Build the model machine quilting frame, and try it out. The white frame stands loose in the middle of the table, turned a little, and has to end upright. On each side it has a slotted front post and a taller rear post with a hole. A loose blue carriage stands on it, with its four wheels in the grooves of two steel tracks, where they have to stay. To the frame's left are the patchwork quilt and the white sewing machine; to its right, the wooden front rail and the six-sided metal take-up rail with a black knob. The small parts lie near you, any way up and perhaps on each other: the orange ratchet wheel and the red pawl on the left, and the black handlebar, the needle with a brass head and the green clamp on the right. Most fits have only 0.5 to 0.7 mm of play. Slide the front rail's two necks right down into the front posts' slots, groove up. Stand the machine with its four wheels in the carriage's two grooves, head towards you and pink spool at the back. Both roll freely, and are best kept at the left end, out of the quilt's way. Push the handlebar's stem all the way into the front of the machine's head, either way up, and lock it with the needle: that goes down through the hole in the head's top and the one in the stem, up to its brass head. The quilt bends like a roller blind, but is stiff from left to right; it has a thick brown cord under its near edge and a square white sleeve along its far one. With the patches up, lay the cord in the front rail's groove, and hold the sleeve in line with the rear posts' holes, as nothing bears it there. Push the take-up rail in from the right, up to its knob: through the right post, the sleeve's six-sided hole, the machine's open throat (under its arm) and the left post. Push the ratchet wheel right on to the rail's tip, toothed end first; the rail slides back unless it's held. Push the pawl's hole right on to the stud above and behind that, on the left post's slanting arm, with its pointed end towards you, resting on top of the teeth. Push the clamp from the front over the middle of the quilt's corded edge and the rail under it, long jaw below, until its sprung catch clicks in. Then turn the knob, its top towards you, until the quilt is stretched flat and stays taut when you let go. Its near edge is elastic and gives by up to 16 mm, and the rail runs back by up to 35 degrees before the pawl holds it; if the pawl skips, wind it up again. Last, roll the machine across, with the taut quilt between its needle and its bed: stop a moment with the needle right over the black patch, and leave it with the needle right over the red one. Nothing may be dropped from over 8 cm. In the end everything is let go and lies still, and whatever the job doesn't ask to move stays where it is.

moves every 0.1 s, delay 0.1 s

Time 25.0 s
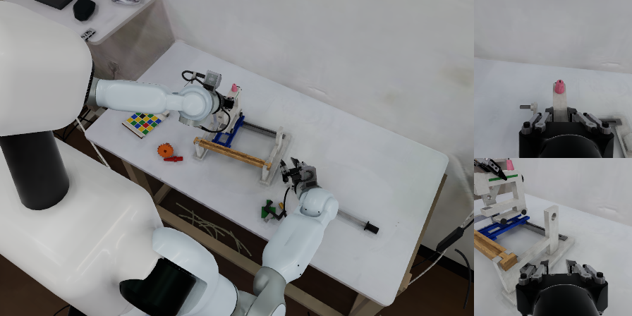C557 R540785441481550585598501522035e505734304 L494756482528571564592500460026e382691437

L499506500
L498507499
L498506498
L498506498
L498506498
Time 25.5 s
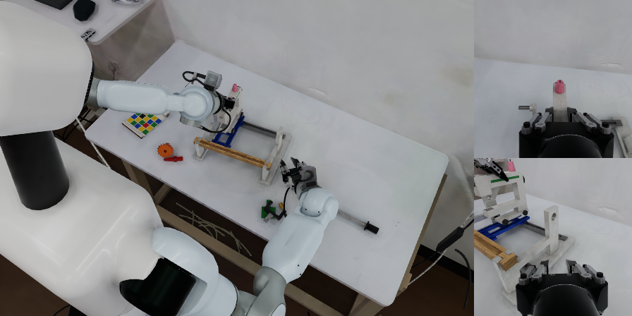C557 R540785441481550585598501522035e505734304 L494757482528571564592500460026e382692437

L499506498
L499506498
L499506498
L498506498
L498506498
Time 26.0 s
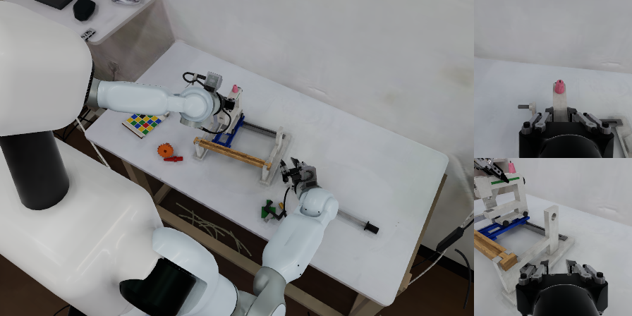C557 R540785441481550585598501522035e505734304 L494758482528571564592500460026e382692437

L498506498
L498506499
L496505500
L494504500
L494504500
